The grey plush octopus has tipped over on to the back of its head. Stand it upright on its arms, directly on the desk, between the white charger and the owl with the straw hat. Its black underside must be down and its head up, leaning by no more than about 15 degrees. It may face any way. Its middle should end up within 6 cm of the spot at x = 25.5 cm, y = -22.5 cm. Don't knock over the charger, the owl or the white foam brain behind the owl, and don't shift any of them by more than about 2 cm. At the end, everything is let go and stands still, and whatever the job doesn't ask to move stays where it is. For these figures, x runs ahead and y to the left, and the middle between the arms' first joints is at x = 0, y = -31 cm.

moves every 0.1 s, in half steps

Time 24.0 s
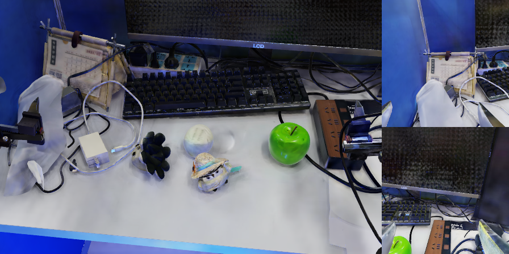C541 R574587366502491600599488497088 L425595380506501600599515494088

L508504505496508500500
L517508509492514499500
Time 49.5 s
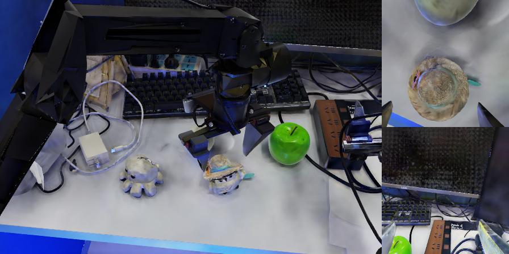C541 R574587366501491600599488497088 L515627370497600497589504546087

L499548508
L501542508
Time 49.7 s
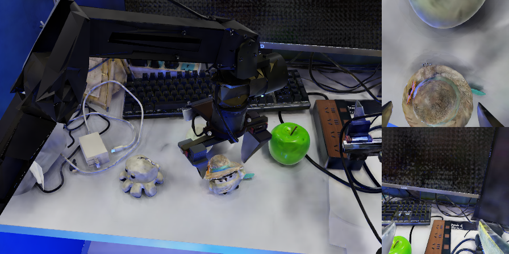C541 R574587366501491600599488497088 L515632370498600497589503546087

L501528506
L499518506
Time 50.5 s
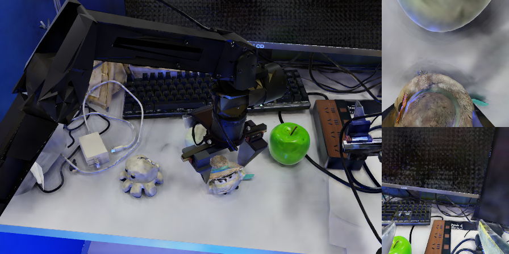C541 R574587366501491600599488497088 L515635370498600498589503546072

L496496504502500502494
L496496504
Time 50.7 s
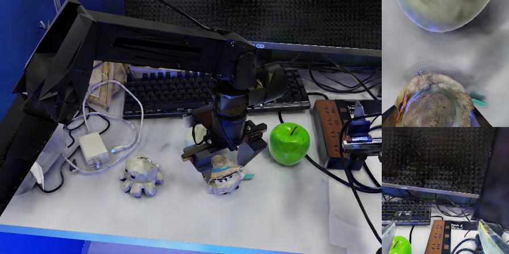C541 R574587366501491600599488497088 L515635370498600498589503546069

L496496504
L496496504
L496496504
L496496504
L496496504
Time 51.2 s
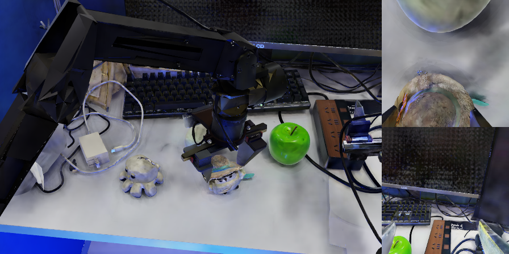C541 R574587366501491600599488497088 L515635371497600498589503546069

L498496504
hold
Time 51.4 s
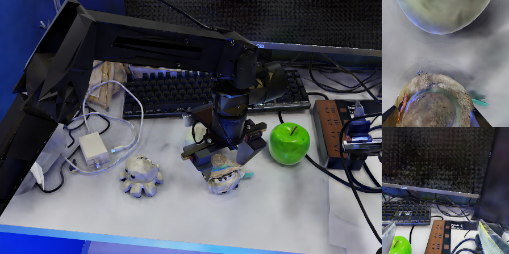C541 R574587366501491600599488497088 L515635371497600499589503546069

hold
hold
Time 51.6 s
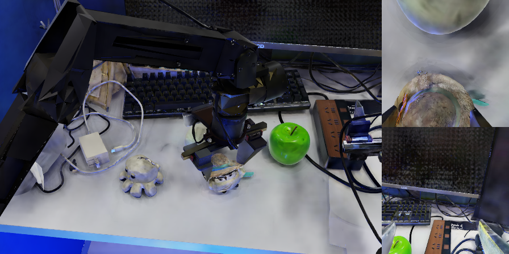C541 R574587366501491600599488497088 L515635371497600499589503546069

hold
L498500500500500500495
L498498500500500500495
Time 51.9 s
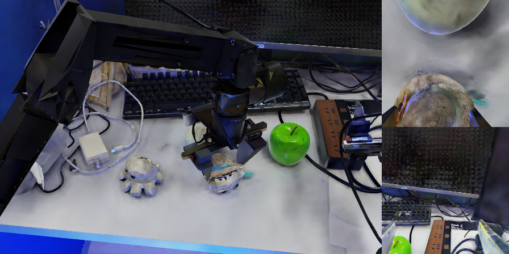C541 R574587366501491600599488497088 L515635371497600499589503546067

L492496501
L486494503
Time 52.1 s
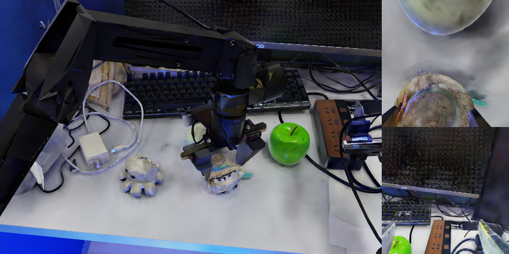C541 R574587366501491600599488497088 L514635371497600499589504546067

L480494506
L479494508502500498507
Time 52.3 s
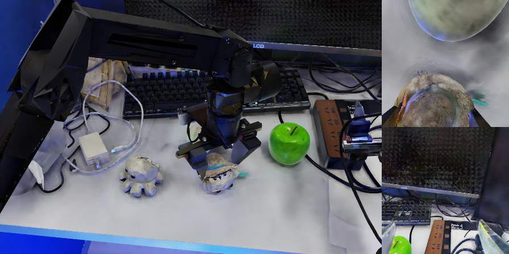C541 R574587366501491600599488497088 L512635371496600498589504546067

L481498508
L485500507
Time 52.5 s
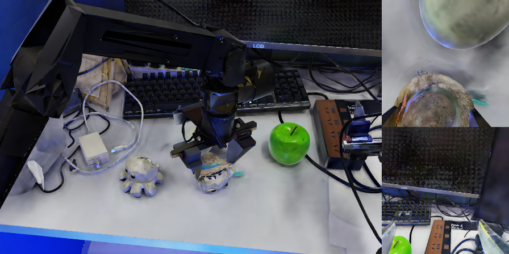C541 R574587366501491600599488497088 L510635372496600498589504546067

L492500505
L498500504
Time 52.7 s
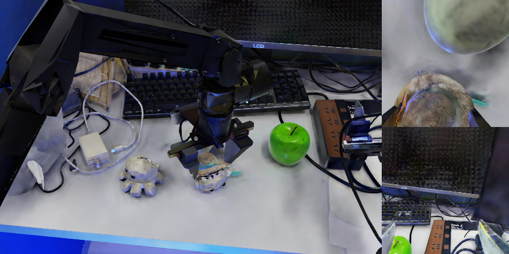C541 R574587366501491600599488497088 L509635372496600498589504546067

hold
hold
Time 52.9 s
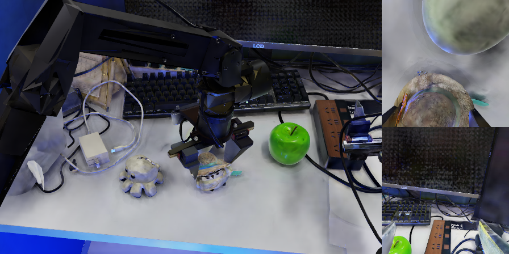C541 R574587366501491600599488497088 L509635372497600499589504546067

hold
hold
hold
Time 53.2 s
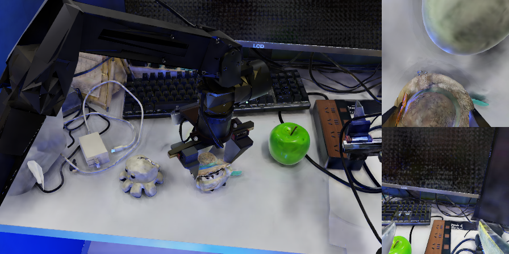C541 R574587366501491600599488497088 L509635372497600499589503546067

hold
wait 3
L500498500500500500521
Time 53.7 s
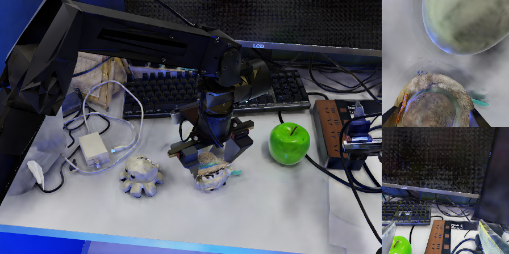C541 R574587366501491600599488497088 L509635372497600499589503546071

L500498500500500500521
L500500500500500500513
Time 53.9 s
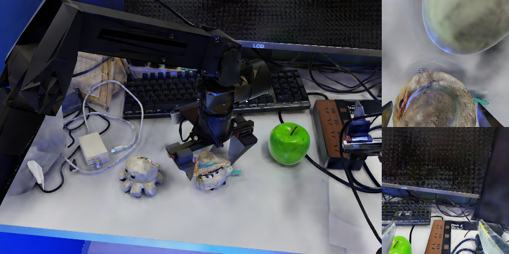C541 R574587366501491600599488497088 L509635372497600499589503546087

hold
hold
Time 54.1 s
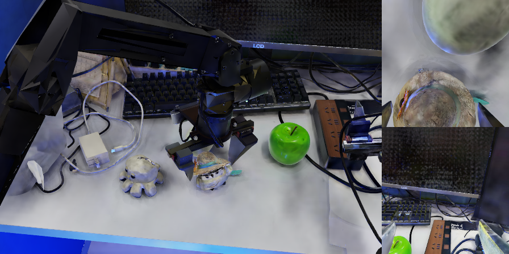C541 R574587366501491600599488497088 L509635372497600499589503546087

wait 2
L500486500
L500472500
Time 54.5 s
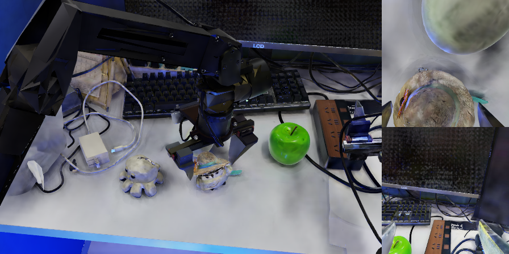C541 R574587366501491600599488497088 L509634372497600499589503546087

L498442498
L496422496
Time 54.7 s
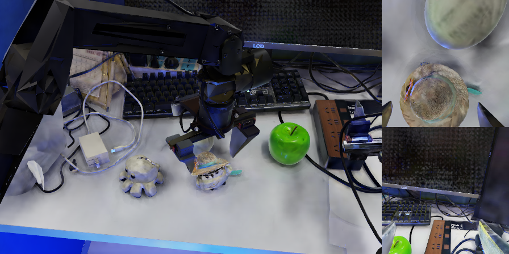C541 R574587366501491600599488497088 L509628373498600500589502546087

L487406493
L479402488
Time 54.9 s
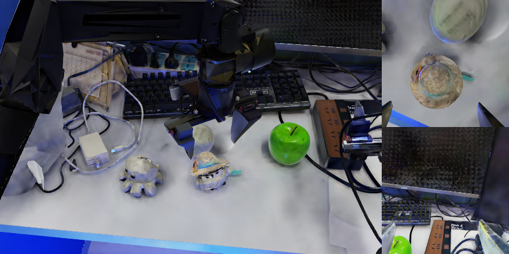C541 R574587366501491600599488497088 L509619373499600500589501546087

L460420475
L445440467
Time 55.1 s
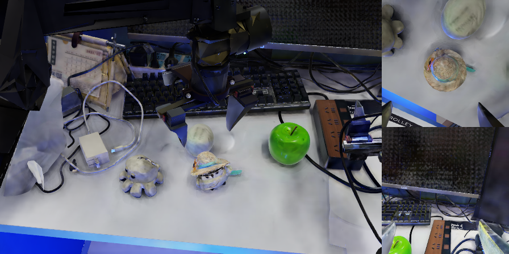C541 R574587366501491600599488497088 L505611371499600500589501546087

L462470475
L485492489
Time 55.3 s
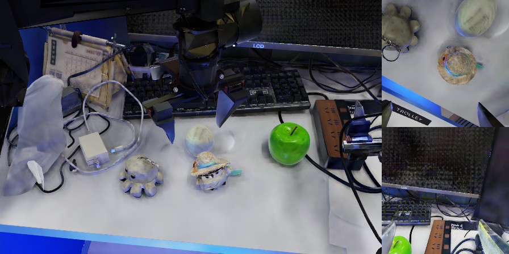C541 R574587366501491600599488497088 L502608369498600500589502546087

L500506498
L500504498
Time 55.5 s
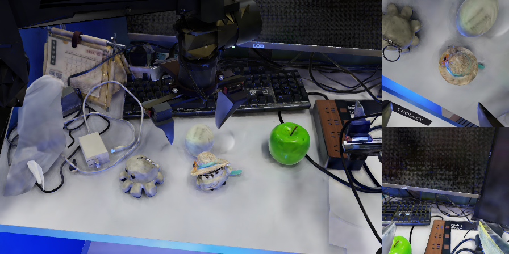C541 R574587366501491600599488497088 L501608369498600499589502546087

hold
hold
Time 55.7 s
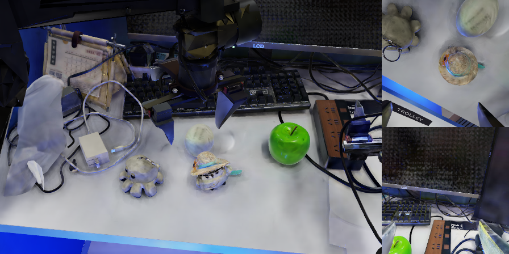C541 R574587366501491600599488497088 L501608369497600499589503546087

hold
hold
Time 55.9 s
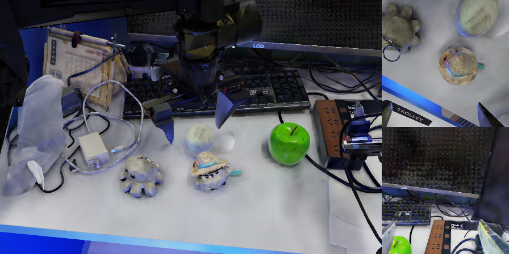C541 R574587366501491600599488497088 L501608369497600499589503546087

hold
hold
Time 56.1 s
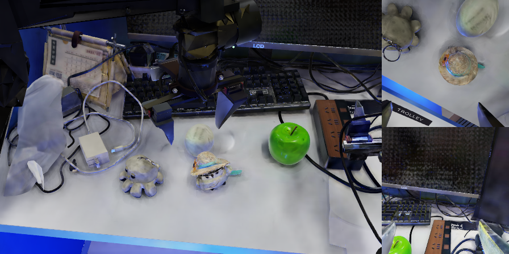C541 R574587366501491600599488497088 L501608369497600499589503546087

hold
hold
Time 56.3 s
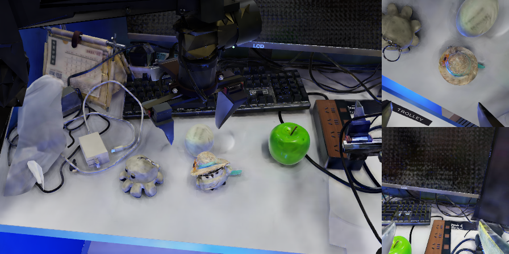C541 R574587366501491600599488497088 L501608369497600499589503546087

hold
hold
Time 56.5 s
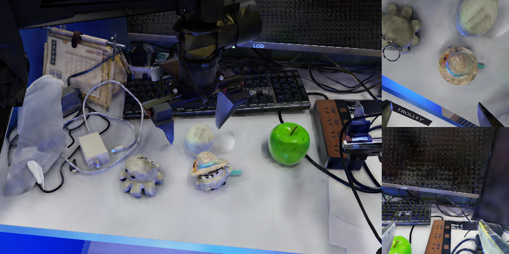C541 R574587366501491600599488497088 L501608368497600499589503546087

done
